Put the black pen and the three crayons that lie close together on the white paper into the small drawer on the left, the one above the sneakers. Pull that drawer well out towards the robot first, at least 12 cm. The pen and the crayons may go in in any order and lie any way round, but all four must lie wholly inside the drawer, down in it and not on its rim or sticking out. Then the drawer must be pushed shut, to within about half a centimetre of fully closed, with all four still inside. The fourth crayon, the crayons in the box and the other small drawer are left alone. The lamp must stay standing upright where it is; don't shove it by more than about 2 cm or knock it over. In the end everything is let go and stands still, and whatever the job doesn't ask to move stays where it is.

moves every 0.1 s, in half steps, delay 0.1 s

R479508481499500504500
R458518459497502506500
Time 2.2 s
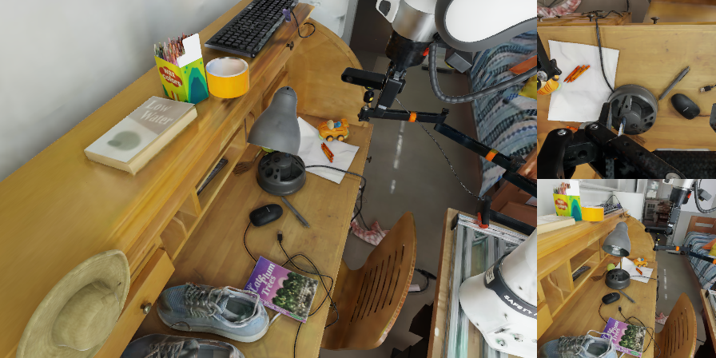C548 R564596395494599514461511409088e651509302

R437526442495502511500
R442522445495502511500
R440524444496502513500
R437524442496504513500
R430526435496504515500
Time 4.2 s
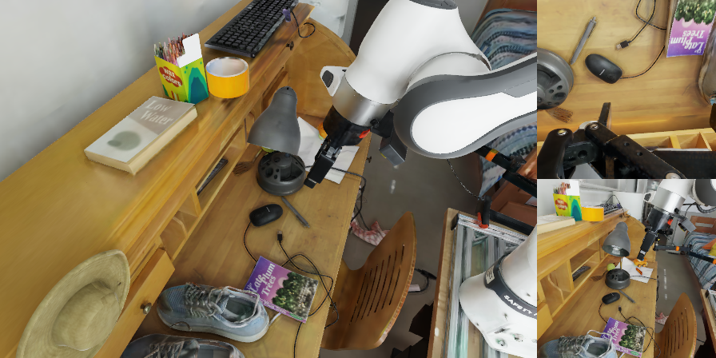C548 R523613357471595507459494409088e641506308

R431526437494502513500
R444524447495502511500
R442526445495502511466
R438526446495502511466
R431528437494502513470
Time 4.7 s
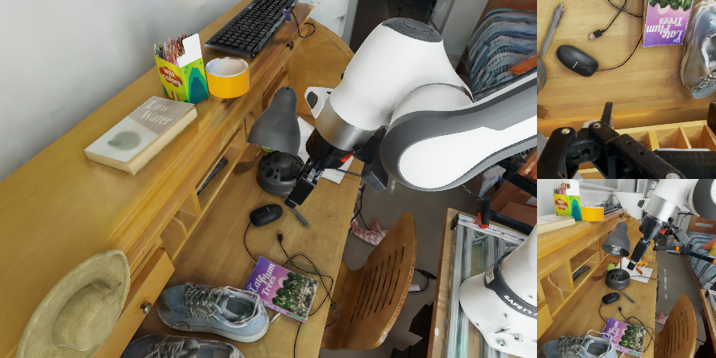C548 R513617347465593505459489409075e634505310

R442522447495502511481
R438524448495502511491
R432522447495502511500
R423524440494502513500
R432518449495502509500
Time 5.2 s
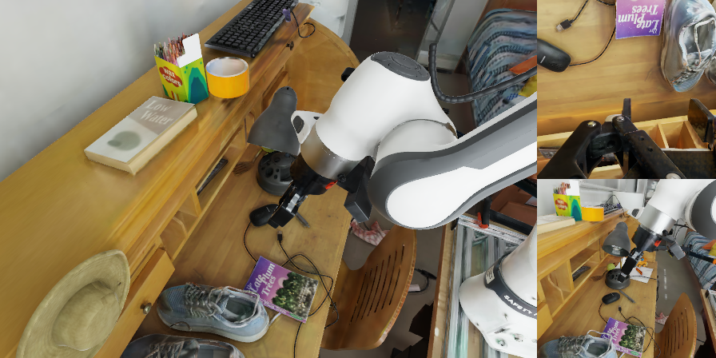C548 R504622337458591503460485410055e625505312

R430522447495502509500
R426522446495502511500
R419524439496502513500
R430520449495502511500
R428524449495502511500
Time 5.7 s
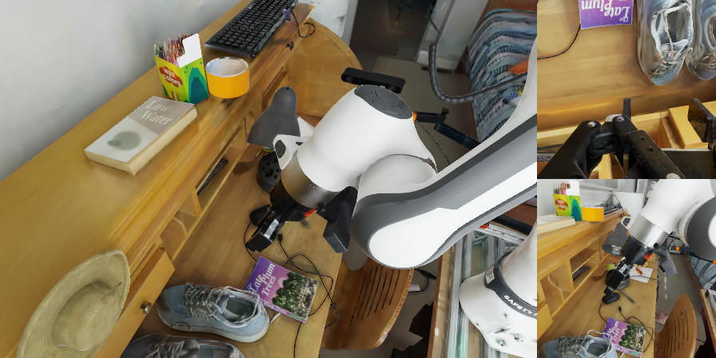C548 R492627326453588502461481410055e613507312

R426524448495502511500
R419526439496500513500
R430522449495500511500
R426524450495502511500
R420524450495502511500
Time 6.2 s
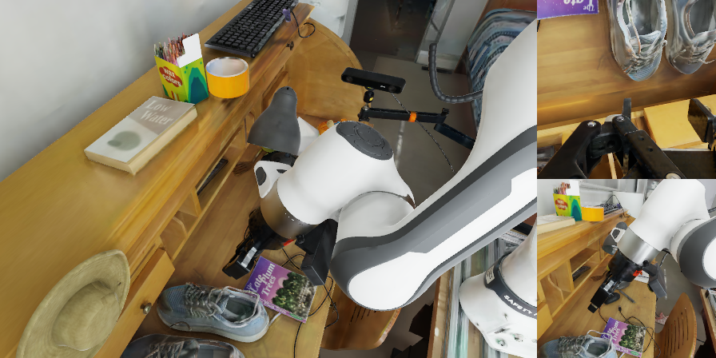C548 R482631316447585500463477410055e601510311

R414526445498500512500
R428520460497502508500
R424524464499502508500
R417524467499502510500
R406526465500502512500
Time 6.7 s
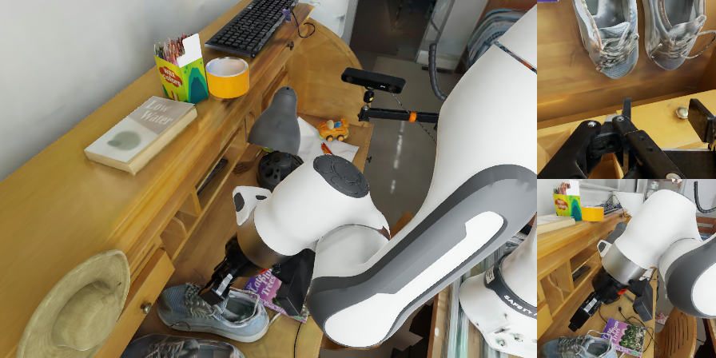C548 R471635307443582498465474410055e589515309

R398530464500504512500
R394534466499504510500
R399532472499504510500
R406530479499504510500
R418526489501504508500
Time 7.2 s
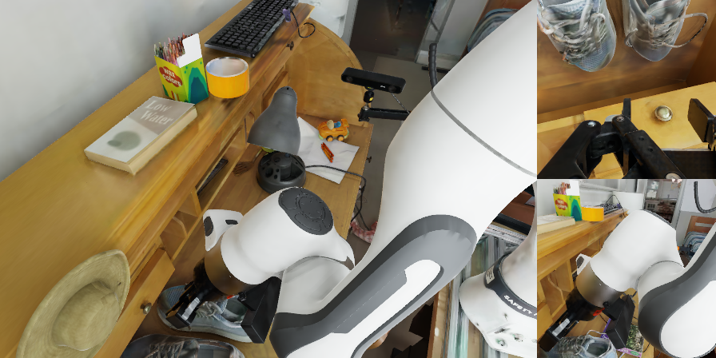C548 R458640301439579498466472410055e579521306

R429524496501504506500
R441516496501504506500
R449512499
R458510500
R462508503
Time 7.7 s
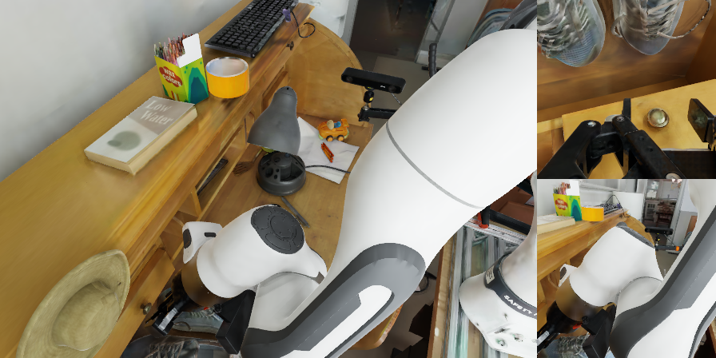C548 R450644300438578499466472410055e572527304

R464508505
R466508505
R468508504
R472506504
R478502503
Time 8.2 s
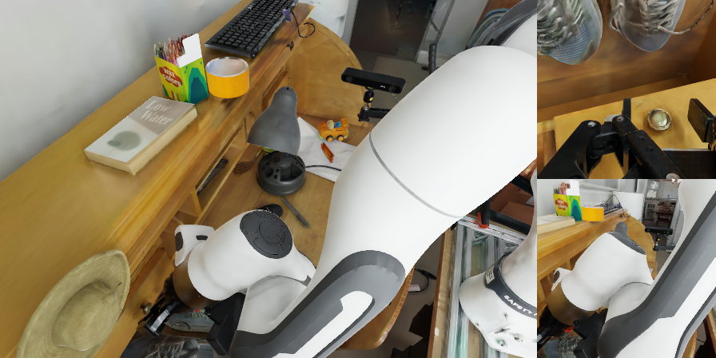C548 R446646301437578499466472410055e569530304

R482498504
R484496504
R486496504
R488496504
R488498504
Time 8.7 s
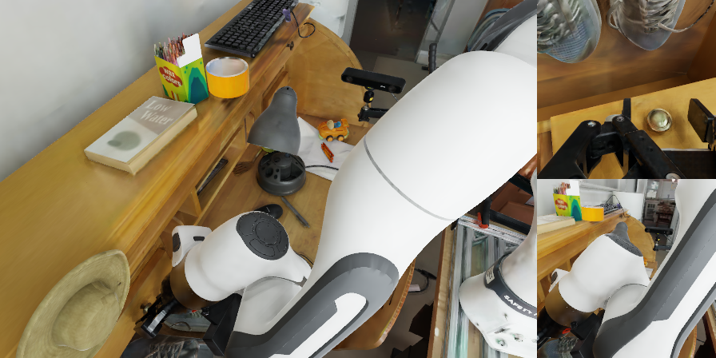C548 R445646301437578499466472410055e568531304

R488498504
R488498504
R488498504
R488496504
R490498503
R494498501
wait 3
R496498499500500500490
R494496499500500500490
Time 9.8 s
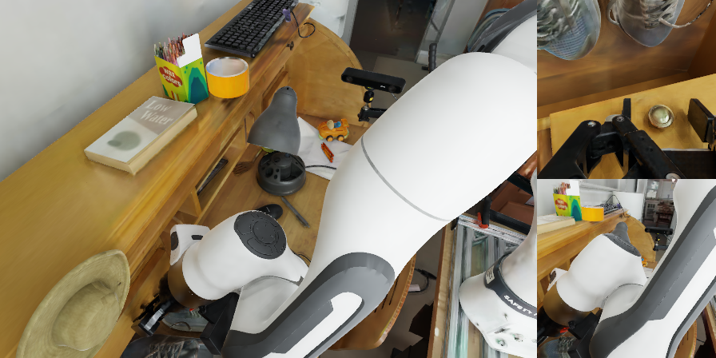C548 R444646301436577500466471411049e568531304

R494498499500500500460
R496498501500500498460
R498500500500500498460
R500502500500500498469
R499500496500498498476
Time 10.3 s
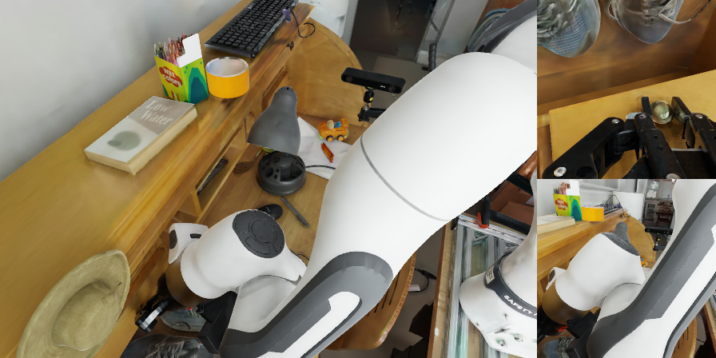C548 R443646302436577500465471411024e568531304

R499500496500498498476
R499500496500498498476
R499500496
R499500496
R499500496
R499500496
R517500490
R532500483
R559500474
R586500464
R611500454
R628500448
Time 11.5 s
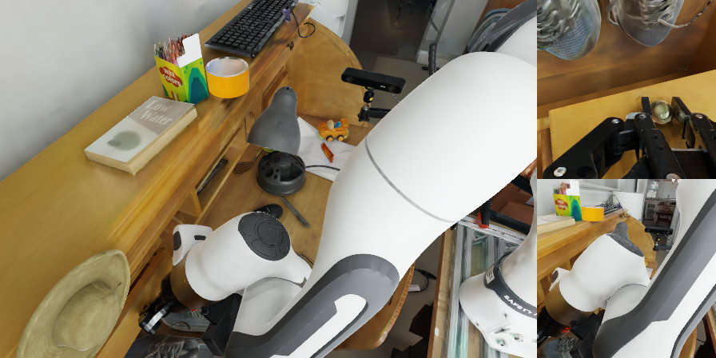C548 R447646300436577500465471411024e570530303

R614500452
R614500452
R609500455
R603500455
R586500464
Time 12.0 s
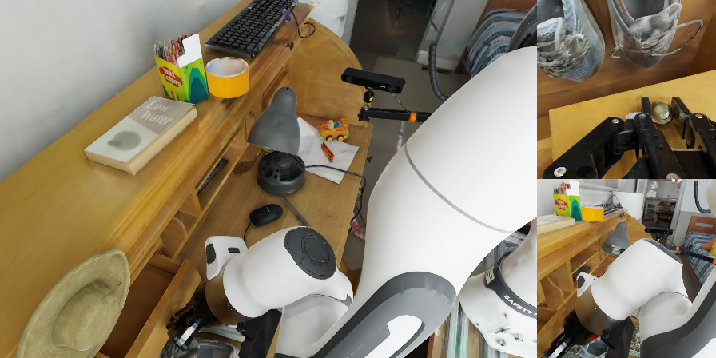C548 R461646295436577501465472411024e575525301

R578500465
R572500468
R569500470
R567500471
R563500471
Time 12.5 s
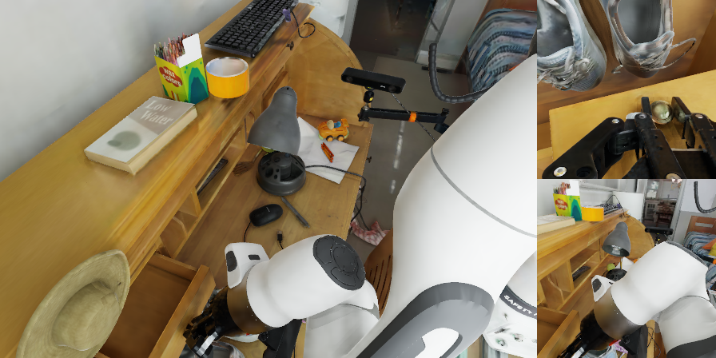C548 R468646292436577500465472411024e578523300

R559500474
R557500474
R557500474
R553500474
R547500477
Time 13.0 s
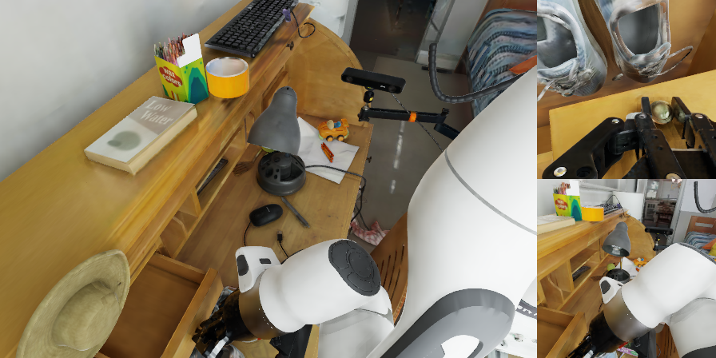C548 R472646291436577500465472411024e580521299

R544500480
R538500481
R536500481
R536500483
R536500483
R536500483
R536500483
R536500483
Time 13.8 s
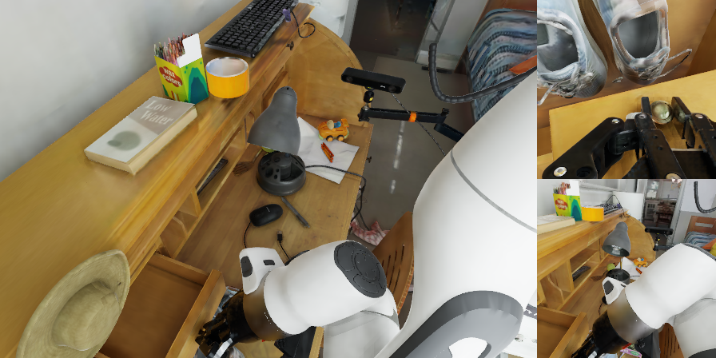C548 R473646290436577500465472411024e581521299

R532500483
R524500487
R513500490
R503500494
R499500496
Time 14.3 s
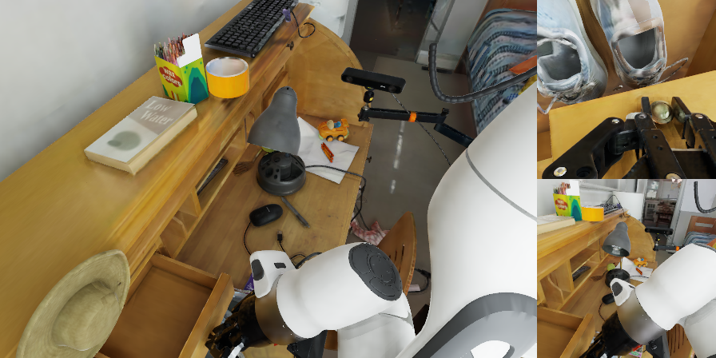C548 R477646289437577499466471410024e583520299

R497500496
R497500496
R497500496
R497500496
R497500496
R497500496
R497500496
R497500496
R497500496
R497500496500500500532
R497500496500500500532
R497500496500500500532
R495498509500502500522
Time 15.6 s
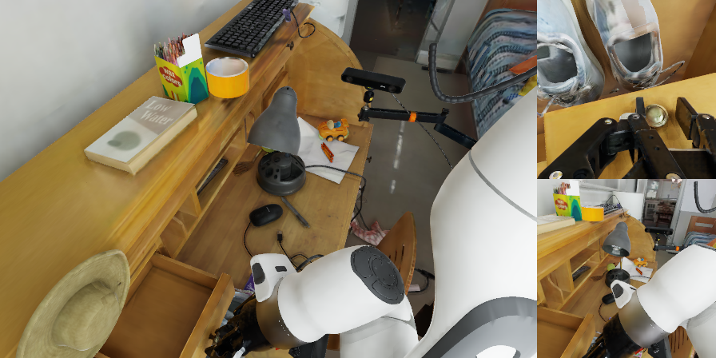C548 R478646286437578498467471410043e583520299

R493498521500504500513
R491498525
R491498525
R491498525
R491498525
R491498523
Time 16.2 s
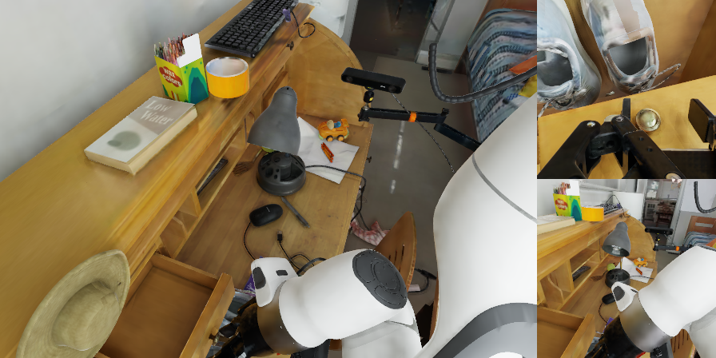C548 R478646287437578498466471410056e583520299

R493498519
R493498511
R494498503
R520488497
R544480494
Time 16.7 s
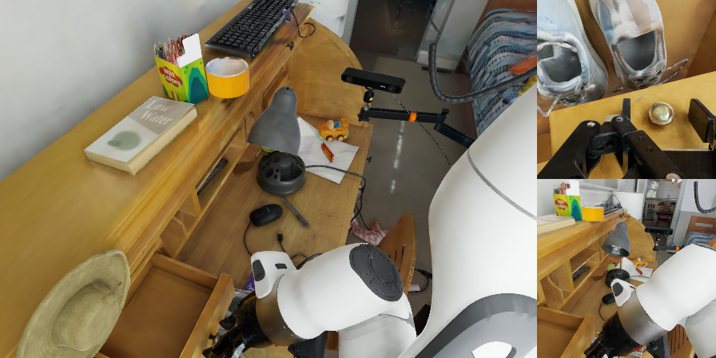C548 R477646289437578499465471411056e584519299

R570476506500500498500
R593474517499502496500
R583476517
R585482529499504496483
R584488541497504496483
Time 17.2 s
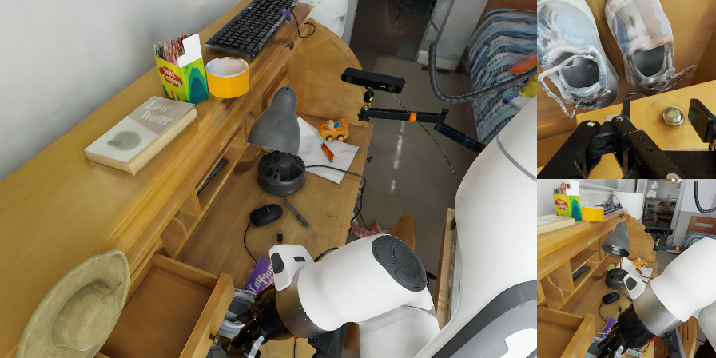C548 R487645292439579500463472411053e589516301

R586494555497506494487
R584500567499506494500
R579502572499506494500
R572504571499506494500
R563510572499508494500
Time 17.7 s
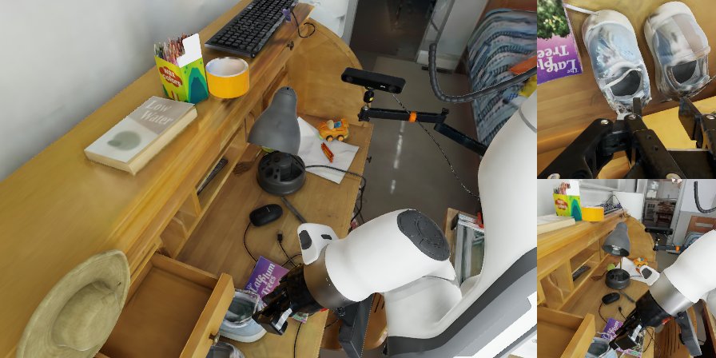C548 R500647305444583504456474414039e595512306

R553514577501510494500
R545518579501510494500
R538522582503510494500
R534526582503510494500
R530530583503512494500
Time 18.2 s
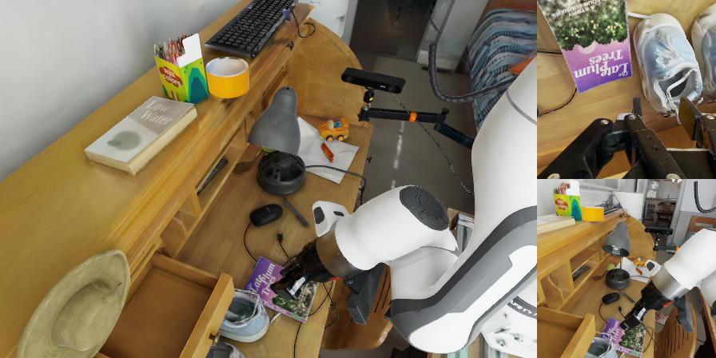C548 R508651321448585510447477418039e595512310

R520526556501506494500
R518530558503506494500
R517534562503508494500
R519538576503510494500
R512532557503506495500
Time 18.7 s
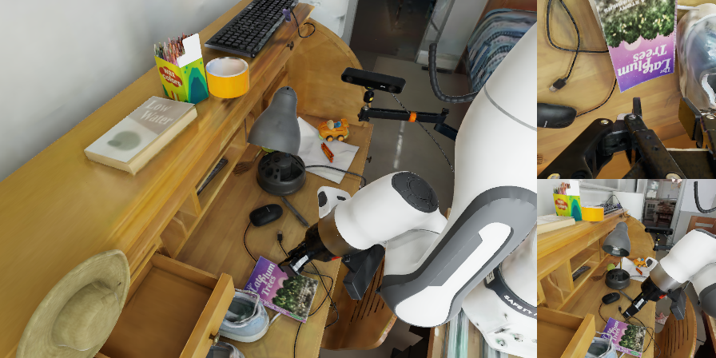C548 R513656335454587515439481423039e593513314

R509532563503504495500
R505532568503506495500
R505536580505508493500
R501530563503506495500
R501534564503504495500
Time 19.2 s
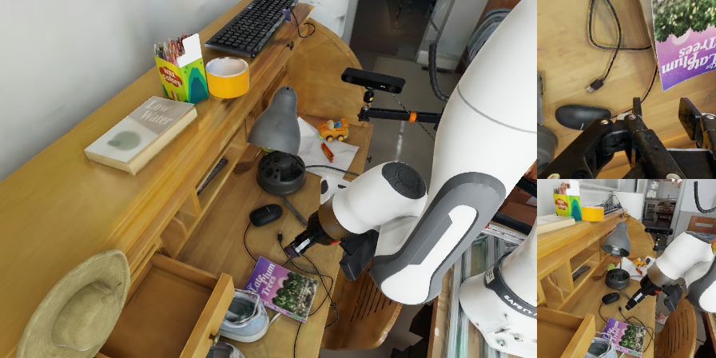C548 R517661348459589520433485428039e589515318

R503536568503504494500
R507540582505506491500
R503532564503504494500
R501534566503504494500
R504536570503504494500
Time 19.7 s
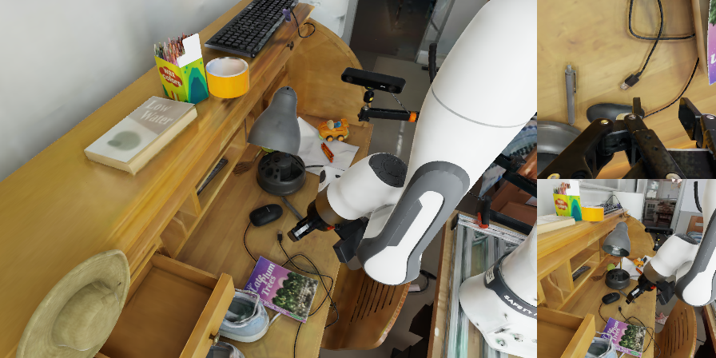C548 R519666359463590523428488432039e585518322

R508540584505506491500
R505534564505502493500
R503536568505502493500
R504538570503504494500
R507540578503504492500
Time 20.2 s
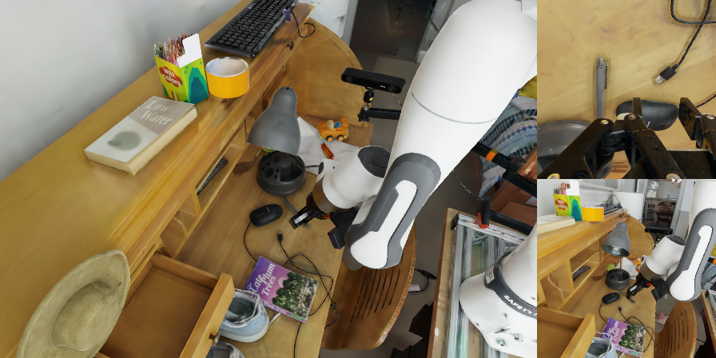C548 R523671373470591527422493438039e580522327

R505534566503502494500
R502532560503502494500
R501530550503500494500
R498526545503500494500
R498524541
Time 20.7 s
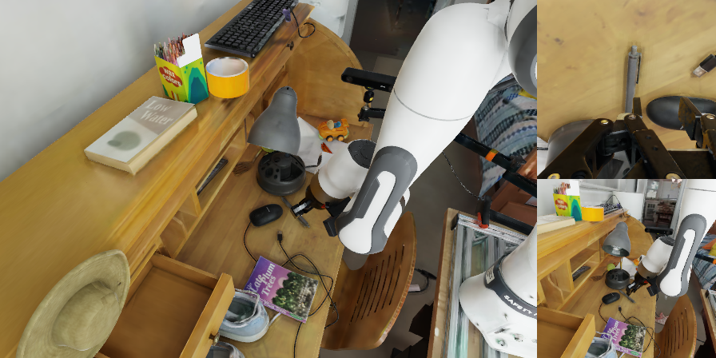C548 R525675382474592529419496442039e577525331

R497520535501498496500
R498518531
R498516527501496496500
R497516525
R497516523502496498500
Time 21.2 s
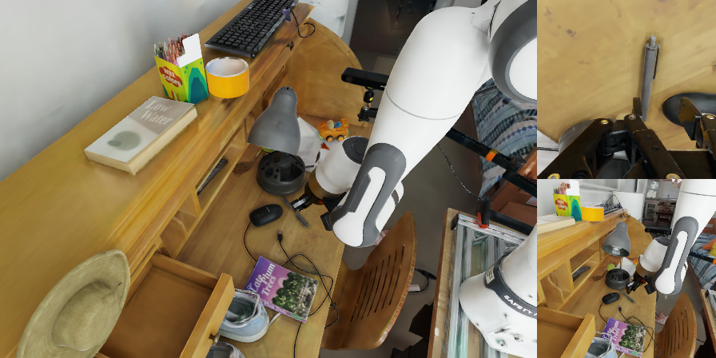C548 R526678388477592530417497444039e576527333

R497516523
R496514517
R493510511502494498500e488512504
R493508505502494498500
R492508503
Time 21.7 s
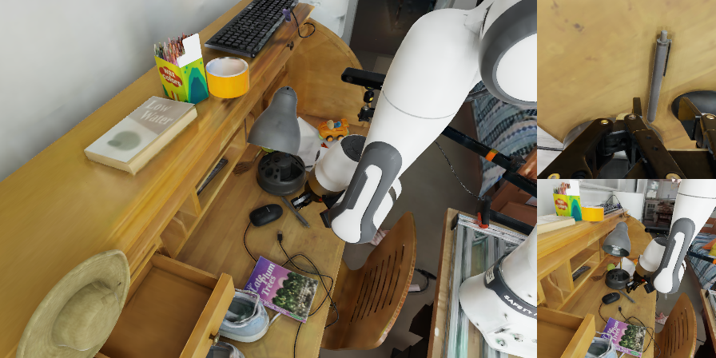C548 R526679390477592531417498444039e575528334

R492508499
R490508497
R490508497
R490506497
R490506497
R490506497
R490506497
R490508497
R492506497
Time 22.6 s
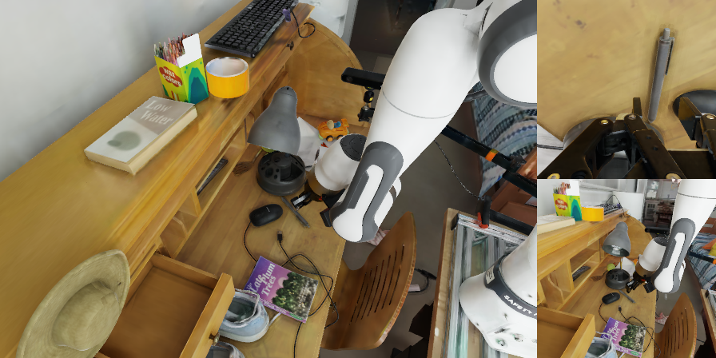C548 R526679390477592531418499443039e575528334

R496506499
R498504500
hold
hold
hold
R496502499
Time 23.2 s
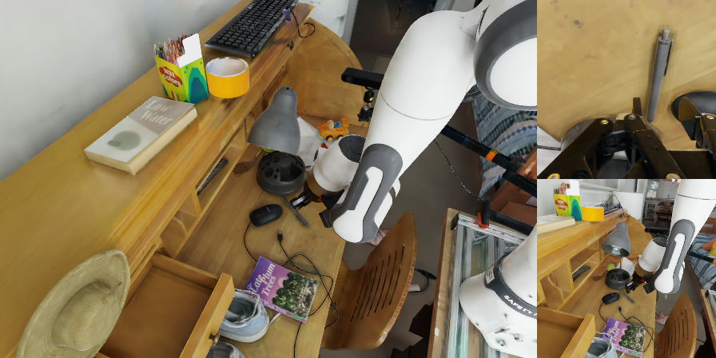C548 R526679390477593531418499443039e574529334

hold
hold
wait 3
R494526503
R490552503500500498500
R488562504
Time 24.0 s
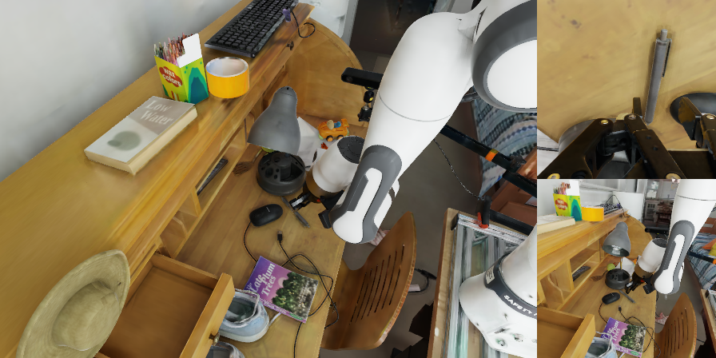C548 R525682390479593530418500442039e572532335

R484566504
R484552502
R486540502
R488526502
R490518501
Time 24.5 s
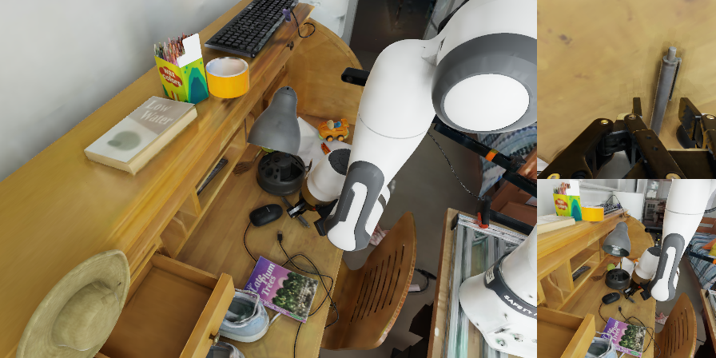C548 R524691391480593531418502442039e567538336

R492514499
R494512499
R494512497
R495514497
R495518497
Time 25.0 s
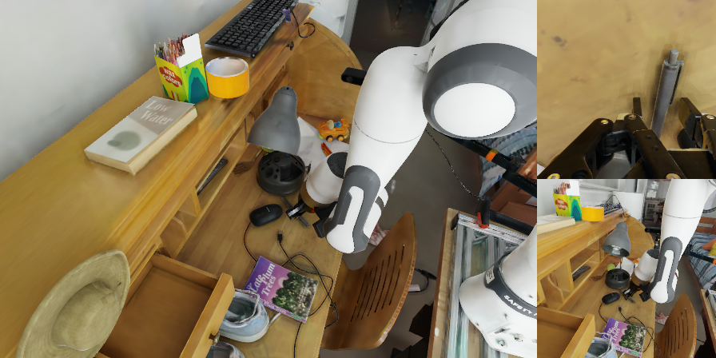C548 R524692391480593531418501442039e566540336

R495522497
R497522496
R497522496
R497512496496500503490
R499504496496500501490
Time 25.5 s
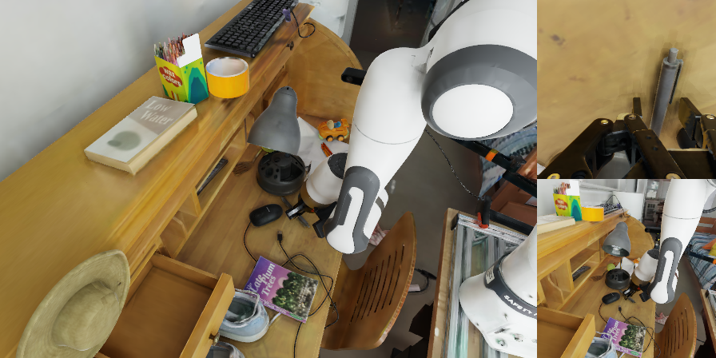C548 R523691391479592531418501442032e565540337

R501504496496500501464
R506506497496500501471
R506506497496500501475
R508506497496500499485
R508506497496500499486
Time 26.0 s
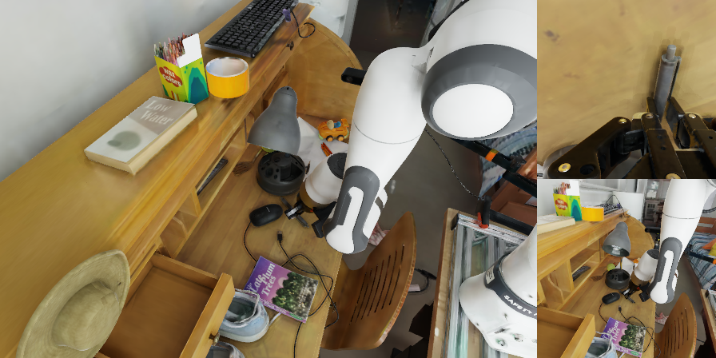C548 R522691391478592531419501442015e565540337

R508506497496500499486
R508506497
R508506497
R508506497
R508506497
R511494492
R512480488
R518462483496500501490
R521442479
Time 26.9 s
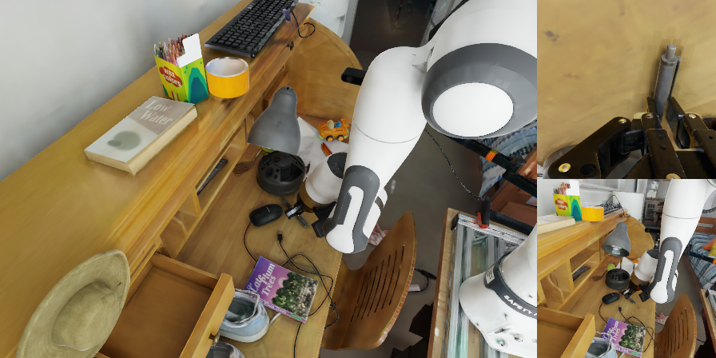C548 R522691391478593531419500442015e567538337

R526420472496498503490
R530406470
R528420472
R525440476
R521460479
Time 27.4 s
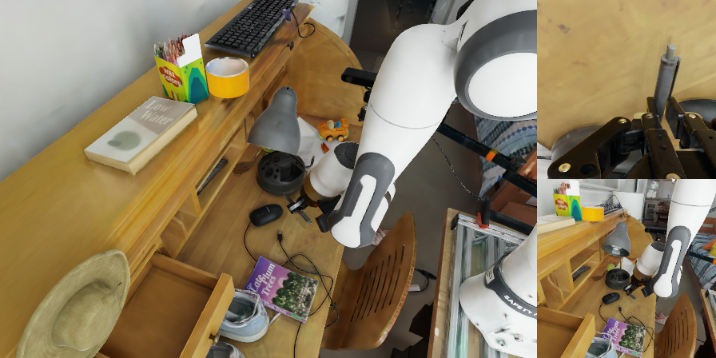C548 R524681389477593530418498442015e572532335

R518474483
R516482488
R515482490
R515482490
R513482490
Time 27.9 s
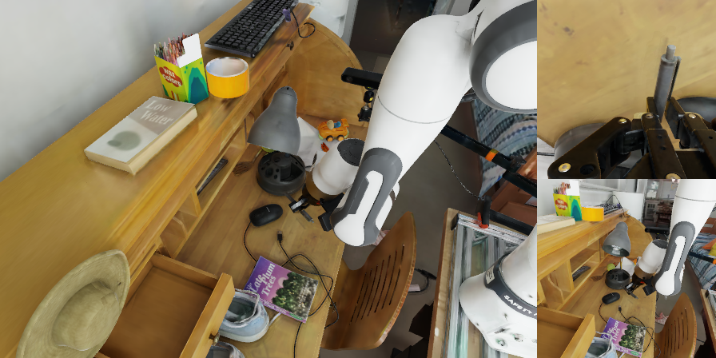C548 R525681388477593530418498442015e574529334

R513482490
R513482490
R513482490
R513482490
R511482490
R507484493
R503490495
R502494500
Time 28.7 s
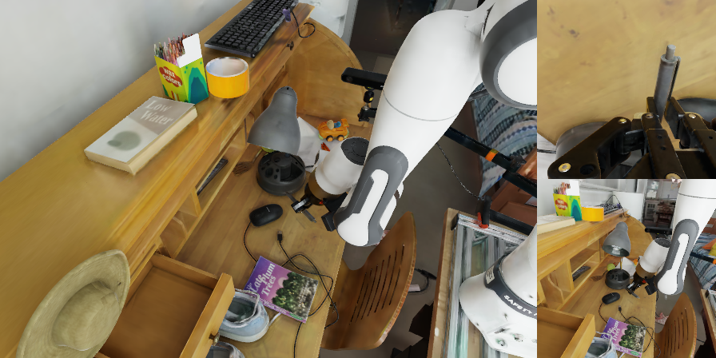C548 R526678387477593529419498441015e575528333

hold
hold
hold
R495476464494504503490
R490454425486506504490
R479432392481510509490
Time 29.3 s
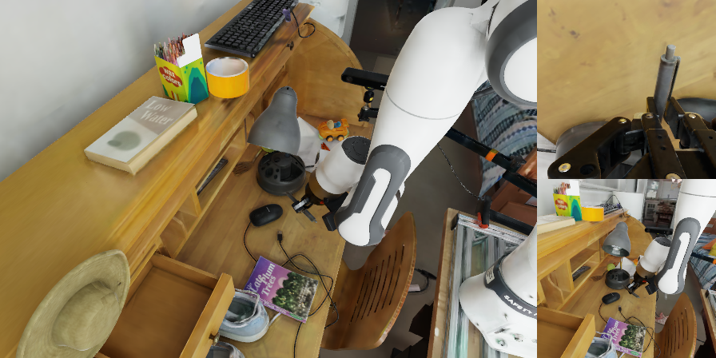C548 R525676383477593527419497441015e579524330

R472418373477512511490
R466410369478514513490
R462410374478514513490
R455412381480514513490
R448416384480514513490
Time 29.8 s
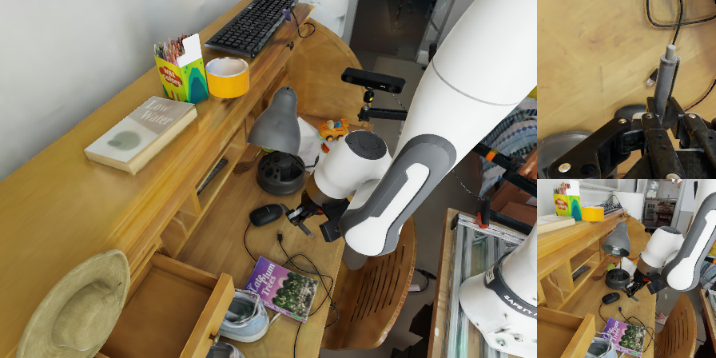C548 R519663362472594517417486446015e590515322

R438418391480514515490
R431420398480514515490
R432428417484512514490
R430436431486512514490
R428442443488512512490
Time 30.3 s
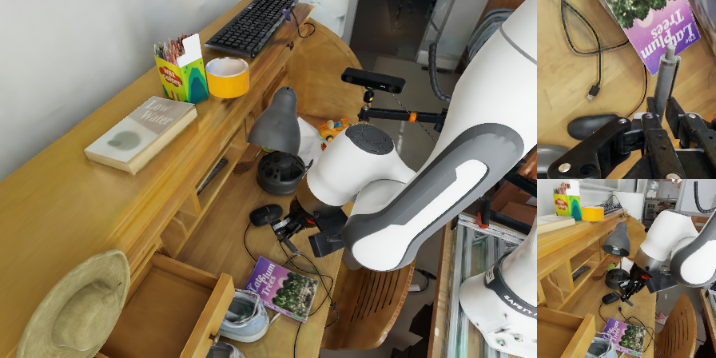C548 R508649342465593508417473451015e601510316

R424446450488512512490
R420448450488512512490
R420448448489510512490
R417448443488510512490
R417448441488510512490
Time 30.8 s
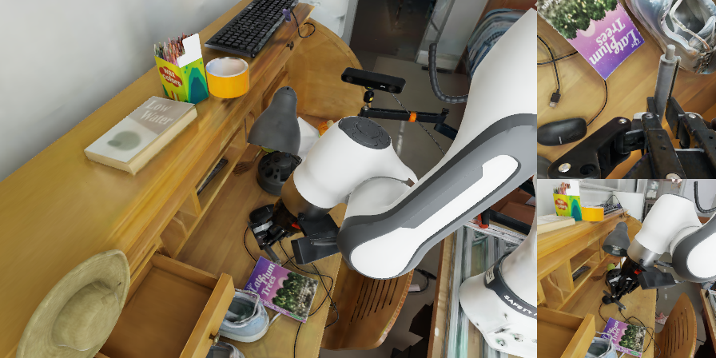C548 R496639331458591504418464456015e605508314

R417448441488510512490
R415450441488512512490
R415450441488512512490
R415450439488512512490
R415452439489510512490
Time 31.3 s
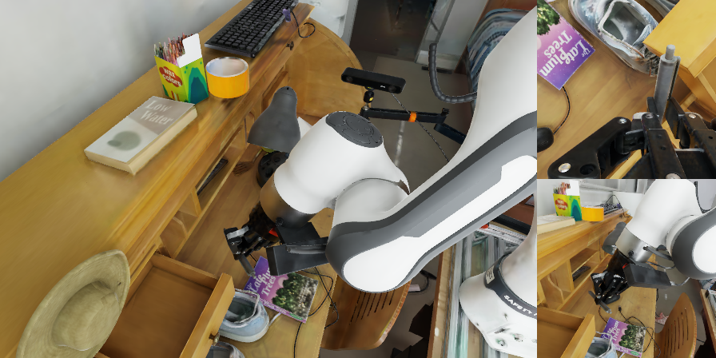C548 R485630321452588500419456461015e605508312

R413454439489510512490
R415458443491510511490
R409468442491508509490
R405478443493506509490
R422494458495504505490
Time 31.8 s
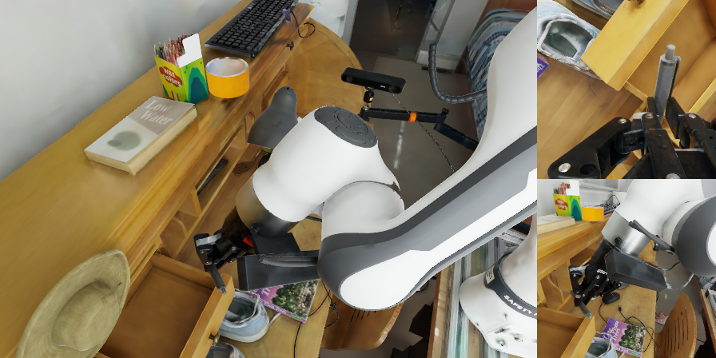C548 R474620310446584496422448466015e604509311

R422514464
R425530470500500498490
R423548472501498496490
R424560474503494494490
R426570478505492493490
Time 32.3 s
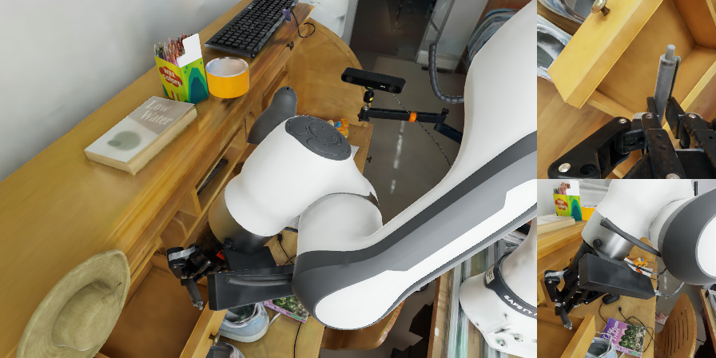C548 R465623304447585495422449463015e595512308

R427576482507490493490
R427578486507488493490
R428578488507488493490
R430576490507488493490
R434570491505490493490
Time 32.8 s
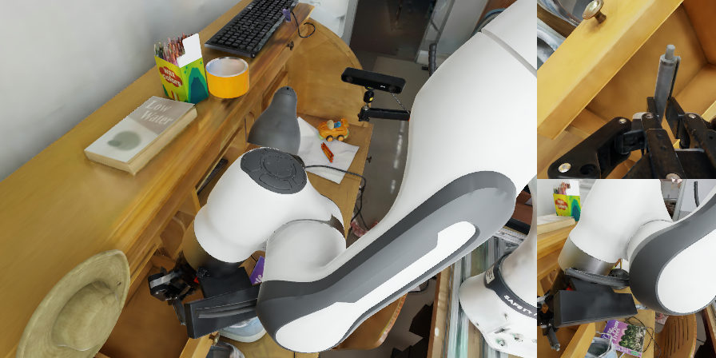C548 R458633301452588495423455455015e585517306

R438562492505492495490
R449546495504494497490
R455540496504496497490
R459538496502496498490
R461536495502496498490
